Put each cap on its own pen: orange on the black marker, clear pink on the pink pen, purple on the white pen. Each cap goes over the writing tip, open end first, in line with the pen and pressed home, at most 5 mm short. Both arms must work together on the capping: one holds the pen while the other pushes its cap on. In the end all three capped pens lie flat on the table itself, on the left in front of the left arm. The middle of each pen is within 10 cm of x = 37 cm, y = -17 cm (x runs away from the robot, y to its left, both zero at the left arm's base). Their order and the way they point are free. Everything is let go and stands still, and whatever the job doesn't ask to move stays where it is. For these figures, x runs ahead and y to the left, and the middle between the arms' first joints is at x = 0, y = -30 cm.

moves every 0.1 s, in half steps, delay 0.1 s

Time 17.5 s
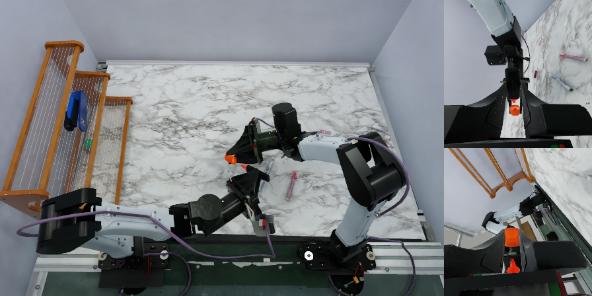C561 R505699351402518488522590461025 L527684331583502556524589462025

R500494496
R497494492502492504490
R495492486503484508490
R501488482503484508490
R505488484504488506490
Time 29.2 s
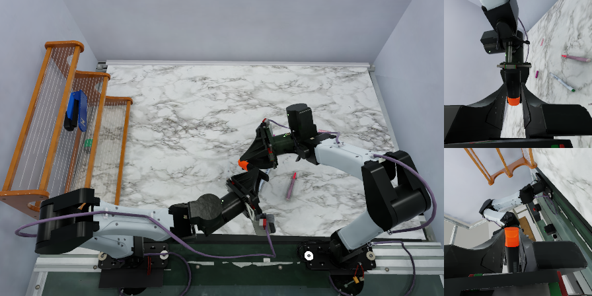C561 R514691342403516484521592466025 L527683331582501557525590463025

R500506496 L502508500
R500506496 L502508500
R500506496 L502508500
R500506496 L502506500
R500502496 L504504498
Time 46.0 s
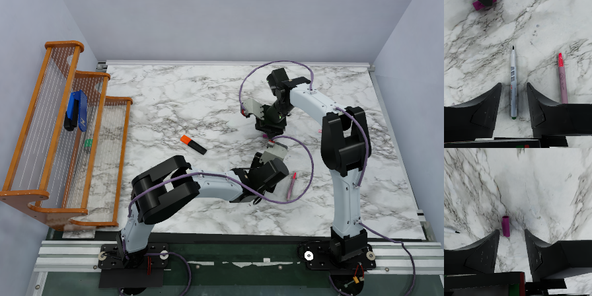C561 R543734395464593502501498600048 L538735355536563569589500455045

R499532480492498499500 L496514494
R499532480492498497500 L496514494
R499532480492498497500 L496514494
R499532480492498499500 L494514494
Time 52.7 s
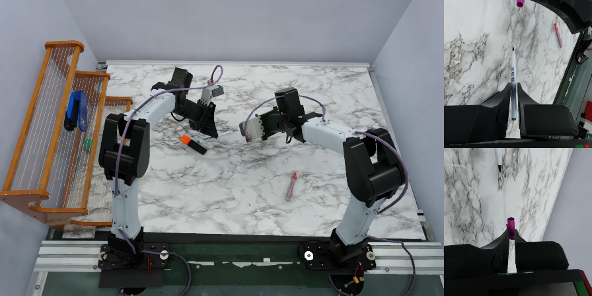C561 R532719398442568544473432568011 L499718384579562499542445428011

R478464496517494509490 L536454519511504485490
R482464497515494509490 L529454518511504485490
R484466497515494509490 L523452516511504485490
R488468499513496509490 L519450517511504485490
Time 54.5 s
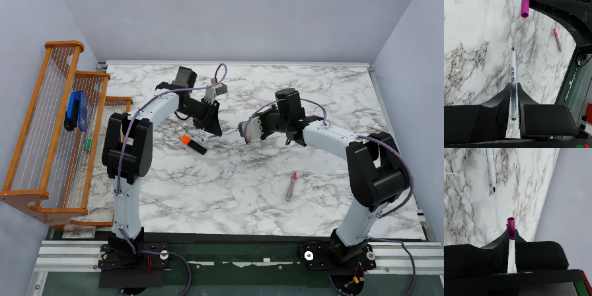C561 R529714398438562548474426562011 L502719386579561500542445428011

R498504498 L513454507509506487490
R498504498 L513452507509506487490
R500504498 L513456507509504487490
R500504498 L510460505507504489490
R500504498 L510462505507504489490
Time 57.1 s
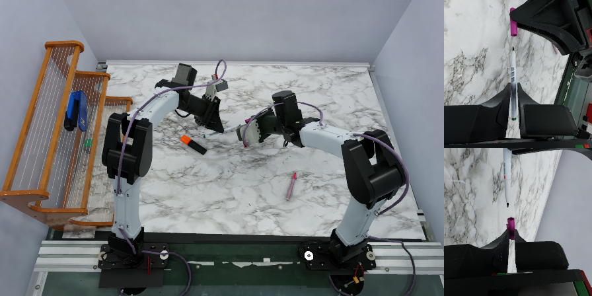C561 R525717396435562544470425559011 L503715387582558500539445426011

R488516505 L492504495
R492516507 L492504495
R499518508 L492504495
R501518508 L492504495
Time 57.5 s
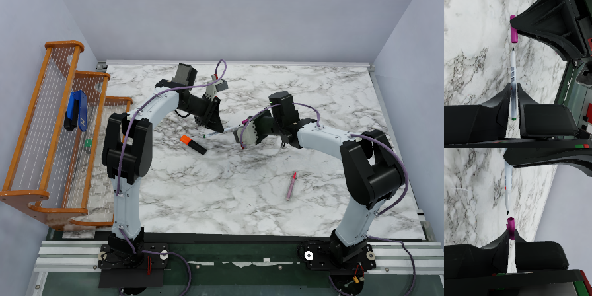C561 R523716396434561543469425558011 L503715387582558500539445427011

R503518510 L492502495
R505520510498504496490 L494500496
R505520510 L496496496
R503520510 L498492498
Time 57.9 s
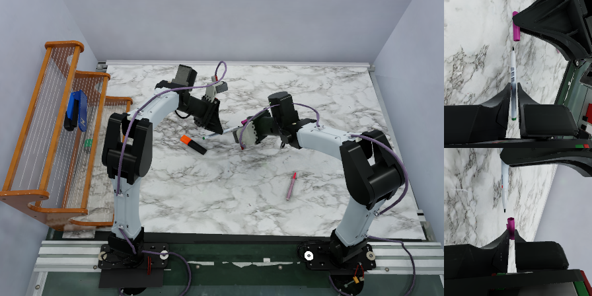C561 R523716396434561544469425558011 L502717386581559500541445427011

R505520510498502494490 L498492498
R505520510498502494490 L498492498
R505520510498502494490 L498492498
R505520510498502494490 L498492498
R505520510498502494490 L498492498
R505518510 L498492498
R503508510 L498490498
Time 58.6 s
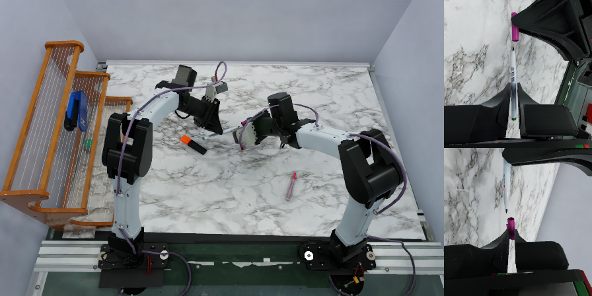C561 R523719396435563542468426560011 L502717386580559500541445427011

R503496510 L498490500
R501490510 L500494500
R501488510
R501488510
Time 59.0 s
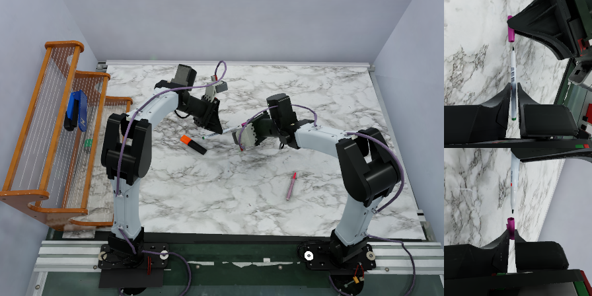C561 R523720396435563542468427560011 L502716386581559500541445427011

R501488510
R501488510
R501488510
R501490508
R502496504
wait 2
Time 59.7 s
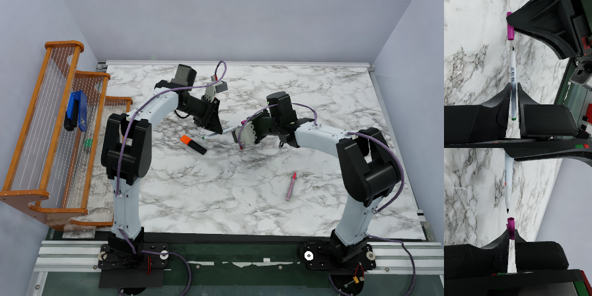C561 R523719397435563543468426559011 L502716386580559500541445427011

hold
R500500494498504504490
R499502490496508506490
R495500488497508508490
R493500486497508508490
R489502483496504506490
R489504481
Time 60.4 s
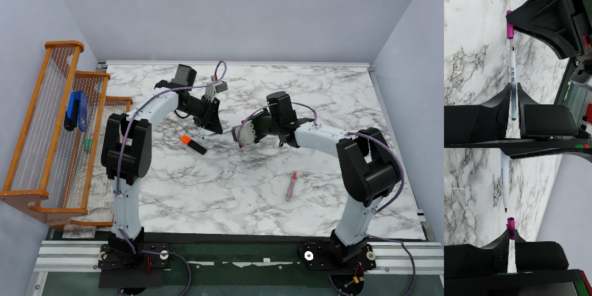C561 R522718397436562545471426560011 L502716386580559500541445427011

R488504479
R491504481
R493504482
R495504484
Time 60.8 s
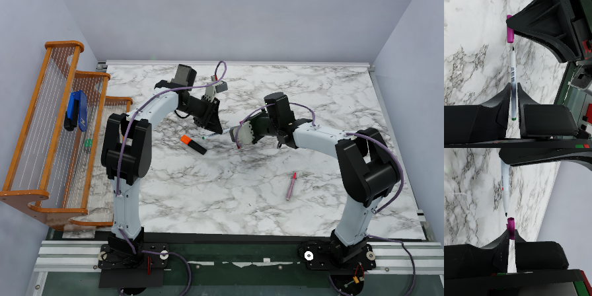C561 R521718396435562544471426561011 L502716386580559500541445427011

R499504486
R499504486
R499502488
R497498490
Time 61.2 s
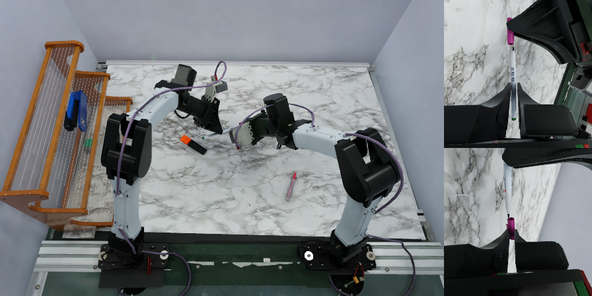C561 R521719396436562544471427562011 L502716386580559500541445427011

R497498490
R497498490
R497498490
R499498490
R499498490
R499496490
R498494494
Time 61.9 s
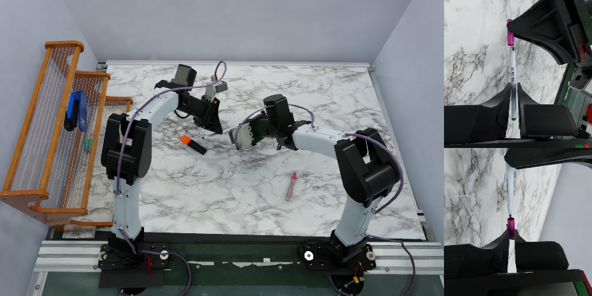C561 R521720395436563544471427562011 L502716386580559500541445427011

R498492494
R498492494
R500492494
R500492494
R500492494
R500494494
R500492494
R500492496
R500490498
R500490498
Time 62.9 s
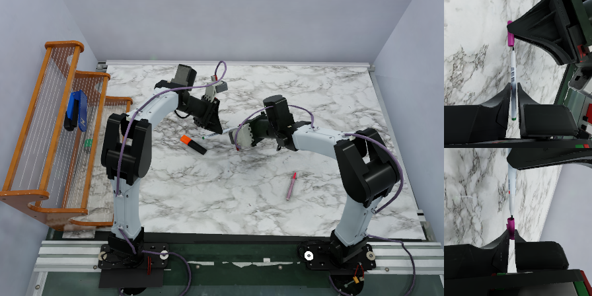C561 R521720395435563544472427562011 L502716386580559500541445427011

R500490498
R500490498
R500490498
R502488500500500500490
R498490498
R492496495
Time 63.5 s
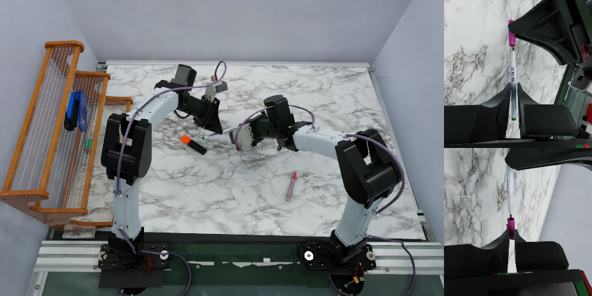C561 R521719395435562545472426562011 L502716386580559500541445427011

R492500495
R494500496
hold
hold
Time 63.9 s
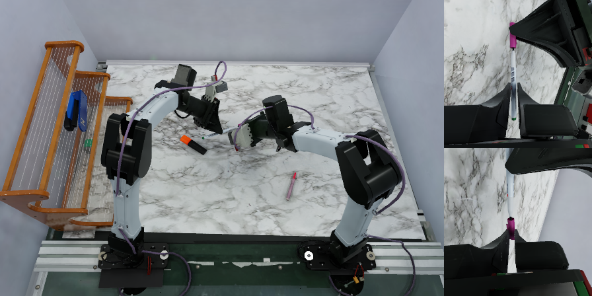C561 R520719394435562544472427562011 L502716386580559500541445427011

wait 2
R496498500
R494498498
R490496497
R486496495
R475496490
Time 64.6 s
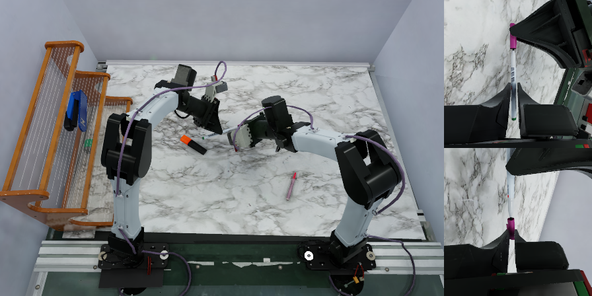C561 R519719393435562544472427562011 L502716386580560500541445427011

R467494488
R467494486
R465492487 L502496504
R461490487502494504490 L502496504
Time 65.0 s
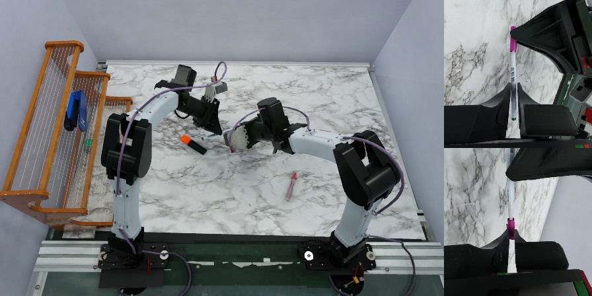C561 R518719392438564546473428563011 L502716386580561500542445428011

R457490483502492506490 L504496504
R453490481502490506490 L504494504
R448488480502488506490 L506494506
R444488478503486508490 L506494506
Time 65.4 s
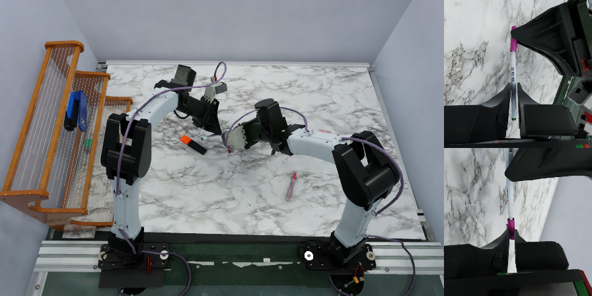C561 R518719392441565548474428564011 L501716385579561500542445428011

R442488476501484508490 L506494506504500496490
R442488478501484510490 L509494507506500496490
R442486478501482510490 L511494507506500496490
R444486478501480510490 L511494507506500496490
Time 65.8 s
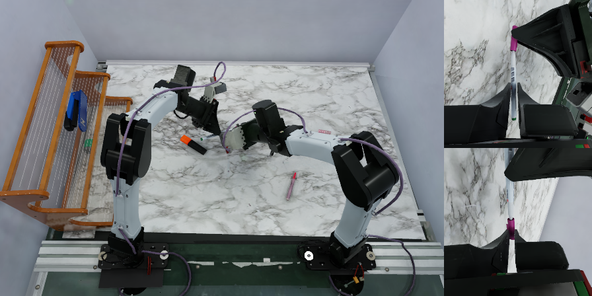C561 R518720392443565550474428564011 L501716385579561499542444428010

R442486478501480510490 L511494507506500496490
R442486478501480510490 L511494507506500496490
R442486478501480510490 L511494507506500496490
R442486478501480512490 L511494507506500496490
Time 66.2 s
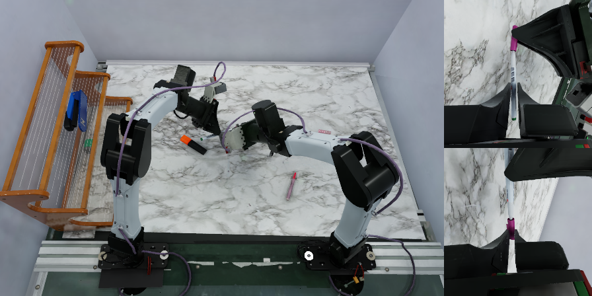C561 R518720392443565550474428564011 L501716385579561499542444428010

R442486478501478512490 L511494507506500496490
R442486478501478512490 L511494507506500496490
R465492489497480516490 L506496504504500498490
R484498497493480519490 L502498502502500500490
R492500501492480521490 L500500500
R484500495493480519490
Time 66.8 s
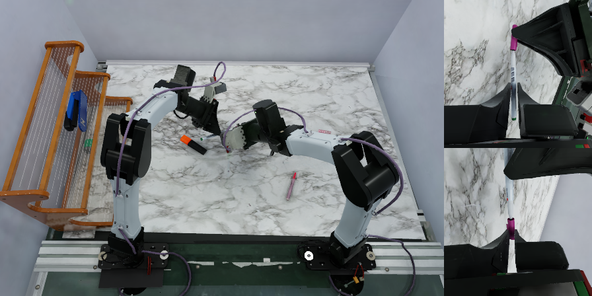C561 R518720392440564548475429565011 L501716385579561499542444428010

R475500490497484512490
R467498486501486508490
R463498485500490506490
R457498483500490506490
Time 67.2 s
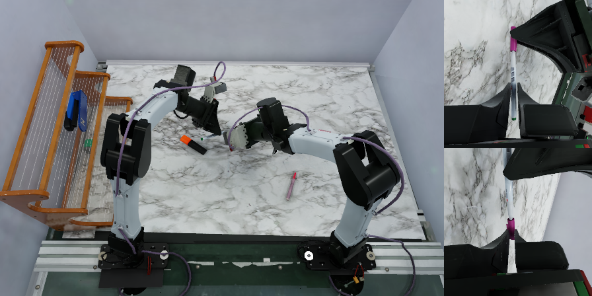C561 R517719392436563545476429566011 L501716385580560499542444428010

R457498483500492506490
R463502485500492504490 L496504500
R469504488500494502490 L496504500
R471506488 L496506500
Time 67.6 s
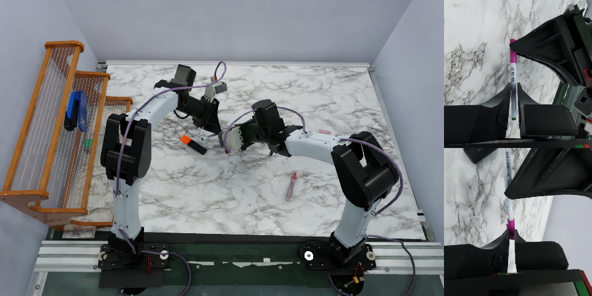C561 R512718389434561544477428565010 L501716385580560499541445427011

R473506490 L496506498
R473506490 L496506500
R473506490500494500490 L496506500
R473506490500492500490 L496506500
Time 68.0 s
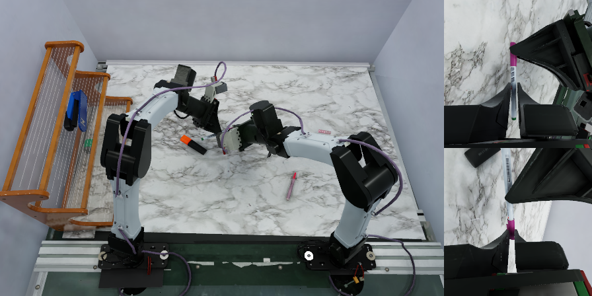C561 R512718389435561545477428565011 L501716385580560499541445427010

R475506490498492502490 L496504500
R475506490498490502490 L496506500
R475506490498490502490 L498504500
R475506490498490502490 L498504500
R473506490498490502490 L498504500
R475506490498490502490 L496504500
R475506492498492502490 L498504500
R475506492498492502490 L498504500
R475504492498492502490 L498504500
R475506492498490502490 L498504500
R475506492498490502490 L496504500
R475506492498490502490 L498504500
R475506492498492502490 L498504500
R475504492498492502490 L498504500
R475504492498492502490 L498504500
R477504492500492502490 L498504500
R477504492500492502490 L498504500
R477504494500492502490 L498504500
R477504494500492502490 L498504502
R477504494498492502490 L500504500
R477504494498492502490 L500504502
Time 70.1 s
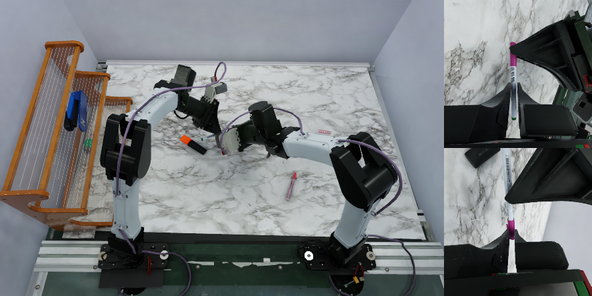C561 R511718389436562545477428565011 L501716385580561499541445427010

R477504494500492502490
R477504494500492502490 L500504502
R479500493500492500490 L500502500
R483498493502494498490 L500500500500500500490
R484498495502494498490
R484498495502492498490
R483498493502492498490
R484498495502492498490
R484498495502492498490
R483498493502492500490
R484498495502492500490
R484498495502492500490
R483498493502492500490
R484498495502492500490
R483498493502492500490
R484498495502492500490
R484498495502492500490
R484498495502492500490
R483498493502492500490
R484498495502492500490
R484498495500492500490
R484498495500492500490
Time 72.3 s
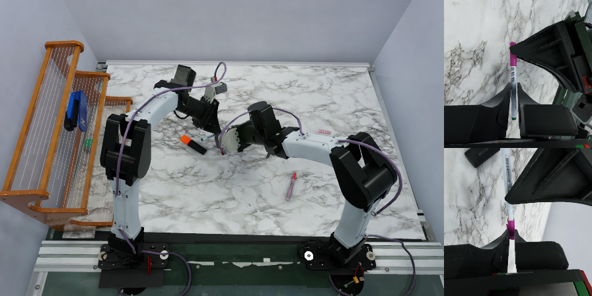C561 R511718389436562546477428565011 L501716385579561499541445427010

R484498495500492500490
R484498495502492500490
R484498495502492500490
R484498495502492500490
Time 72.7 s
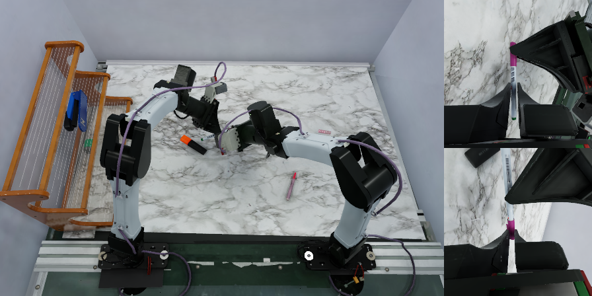C561 R511718389437562546476428565010 L501716385579561499541445427010

R484498495502492500490
R484500495500492500490
R464494481499486508490 L515494513504496494490
R443490468495478514490 L528486526507492487490
R427486455493470521490 L541480539513486481490
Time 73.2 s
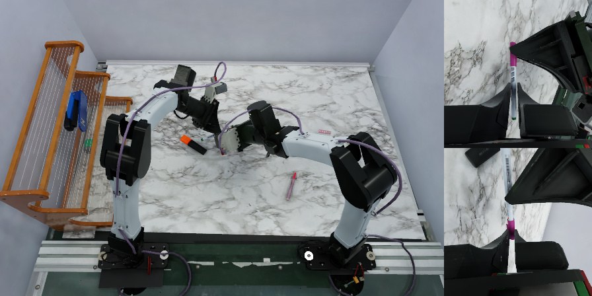C561 R511718389437563545476428565011 L501716385580560499542444428010

R408480443492462529490 L552472554516484475490
R410478443492464529490 L550470554520488476490
R410472445492464529490 L548466555524494478490
R429474457496470524490 L533470546527502484490
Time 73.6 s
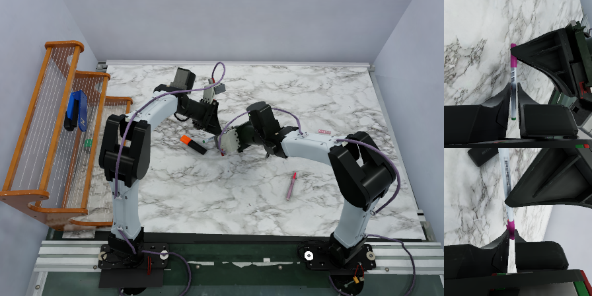C561 R511720389437564545475429566011 L502717384580559502547439436011

R441476466497476520490 L525474536527508490490
R452478473497480516490 L518478531527512492490
R452480473497480516490 L518478531527512492490
R460480479499482514490 L512480525524512494490
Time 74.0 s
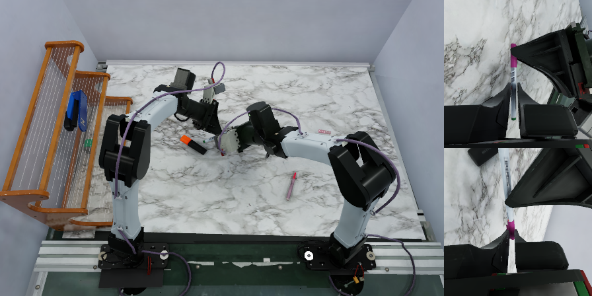C561 R511720389437564545475429566011 L502717384581559502546439435011

R467482484501484512490 L508482521522512496490
R473482488501486510490 L505484518520512499490
R477484490501488510490 L503486514516512499490
R483486493501490508490 L501488512514512499490
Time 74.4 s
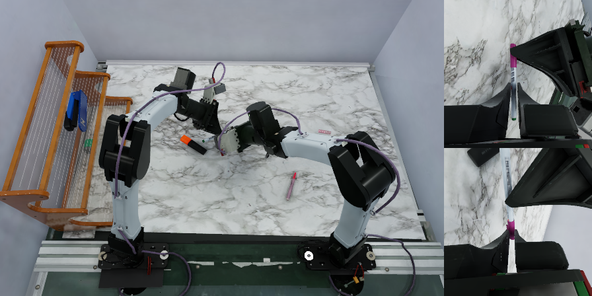C561 R511719389437563545475429565010 L502717384580560502545442432011

R490488495500492506490 L499490508510512501490
R494490496500494504490 L496494504508512501490
R498494498 L496496500506510502490
R500496496 L500498500504510500490
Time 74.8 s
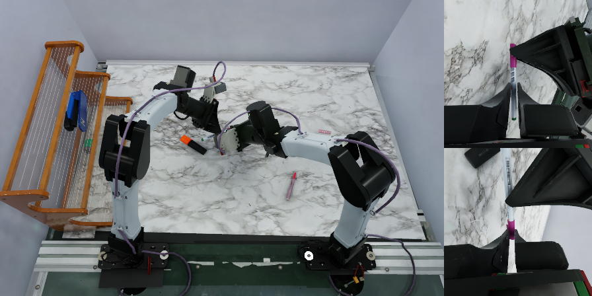C561 R510718389436562545475428564010 L501716385579561502544445429010

R500498496 L502498498502508498490
R500498496 L502498498502508498490
R502498496 L502498500502508498490
R502496498 L502498500502508498490
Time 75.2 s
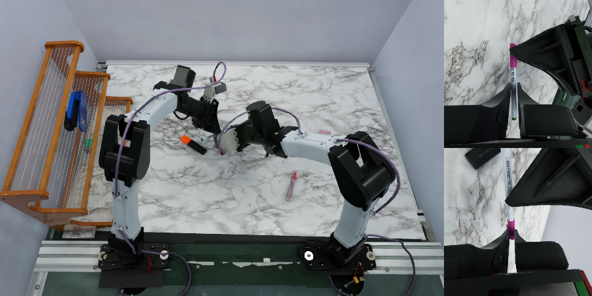C561 R510718389436562545475428565010 L501716385579561502544445429010

R502498498 L504498498502508498490
R502498498 L504498498500508498490
R502498498 L504498498500506498490
R502498498 L502498500500506498490
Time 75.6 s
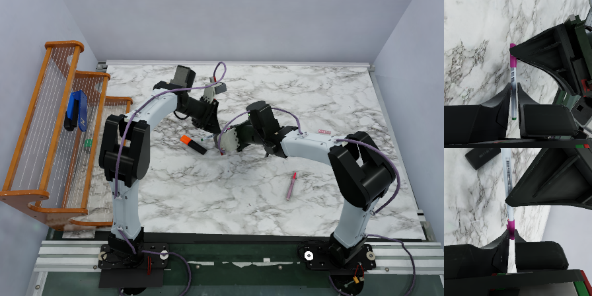C561 R510718389436562545475428565010 L501716385579562501544445429010

R502498498 L504498500502506498490
R502496498 L504498500502506498490
R502498498 L504498500502506498490
L502498502502506498490
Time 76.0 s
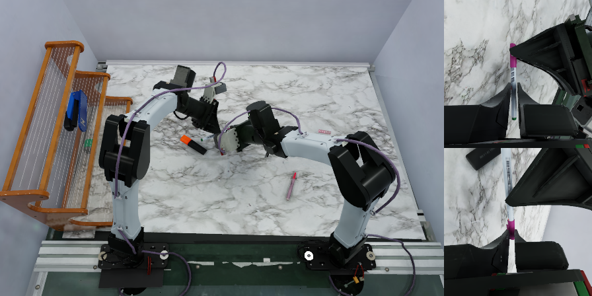C561 R510718389435562544475428565010 L501716385579562501544445429010

L502498502502506496490
R502498498 L504498502502506496490
R502496500 L504498502502506496490
L506498500502506496490
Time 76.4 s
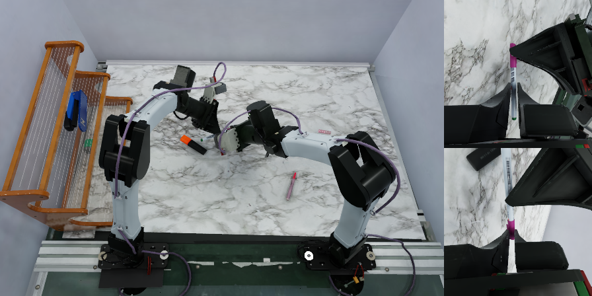C561 R510718389435562544475428565010 L501716385579562501544446428010

L506498500500506496490
L506498500500506496490
L506498500502506496490
L506498502502506496490
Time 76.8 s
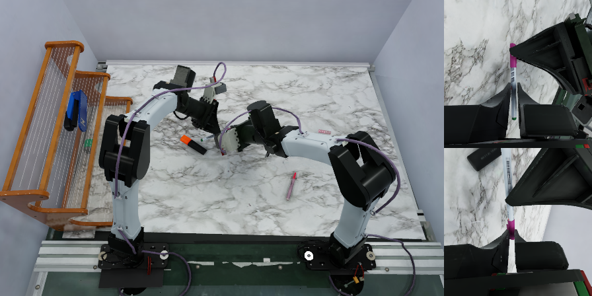C561 R510718389434562543475428565010 L501716385579562501544446428010

L506498502502506496490
L504498502502506496490
L504498502502506496490
L506498502502506496490
R502498500502500498524 L506498500502506496490
R502498500502500498524 L506498502502506496490
R502498500502502500521 L506498502500506496490
